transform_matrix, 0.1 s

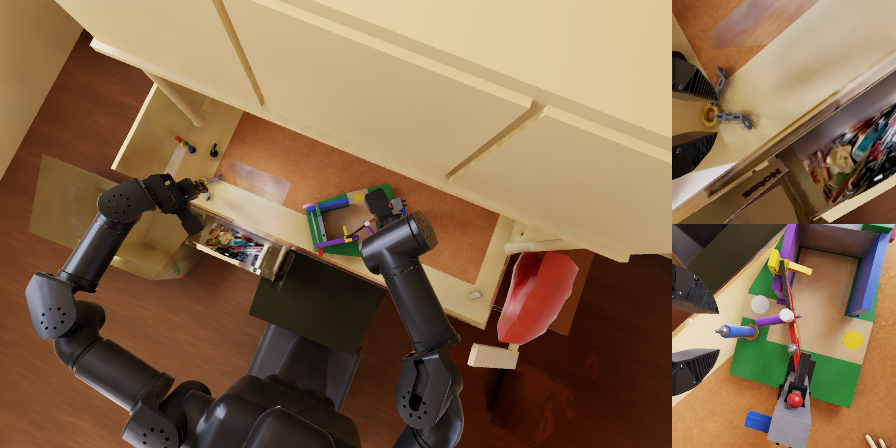R 520 -68 189, 0 0 -100, 75 -66 0, 33. L 456 537 81, 22 10 -97, -78 61 -12, 28. Camera 413 46 1126, 11 4 -99, 38 -93 0
right matrix: 0.656 0.755 -0.003 0.520 0.755 -0.656 -0.003 -0.068 -0.005 0.000 -1.000 0.189; gripper: 0.033
left matrix: -0.580 -0.784 0.223 0.456 -0.787 0.609 0.098 0.537 -0.213 -0.119 -0.970 0.081; gripper: 0.028

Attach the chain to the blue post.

right matrix: 0.655 0.756 -0.003 0.520 0.756 -0.655 -0.003 -0.068 -0.004 0.000 -1.000 0.189; gripper: 0.034
left matrix: -0.582 -0.783 0.219 0.456 -0.786 0.611 0.099 0.537 -0.211 -0.114 -0.971 0.076
